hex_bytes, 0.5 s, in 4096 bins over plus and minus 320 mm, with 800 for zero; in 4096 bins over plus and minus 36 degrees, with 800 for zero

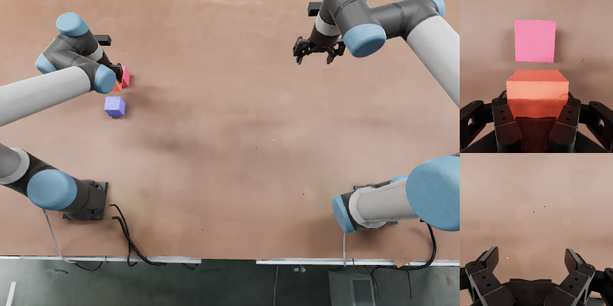R 257 773 564, 0 100 0, 100 0 0, 85. L -471 952 616, -1 100 0, 100 1 0, 54. Camera 1060, -1 95 32, 100 1 0

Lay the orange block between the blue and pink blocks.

80080080080080080000F800801801800800800D3C
